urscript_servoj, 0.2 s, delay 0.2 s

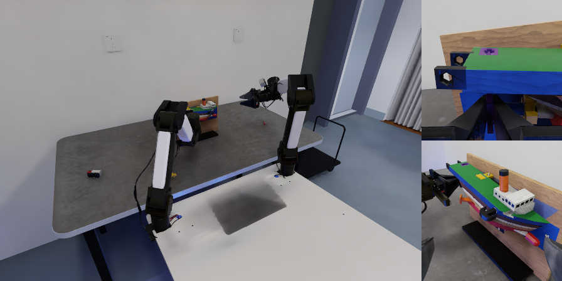R joints -26 80 61 -30 -76 -49, 344 -283 248, 56 80 -22, 82 -58 0, 87. L joints -45 120 64 61 -48 10, 467 32 167, 100 7 1, 7 -99 -10, 5. Camera -577 430 666, 75 -43 -49, -50 -87 0
servoj([-0.4557, 1.3902, 1.0587, -0.5175, -1.3286, -0.8614]) # right
rq_move(2) # right
servoj([-0.7824, 2.0861, 1.1173, 1.0713, -0.8406, 0.1771]) # left
rq_move(241) # left

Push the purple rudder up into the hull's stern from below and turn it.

rq_move(1) # right
servoj([-0.7860, 2.0849, 1.1259, 1.0676, -0.8470, 0.1750]) # left
rq_move(255) # left
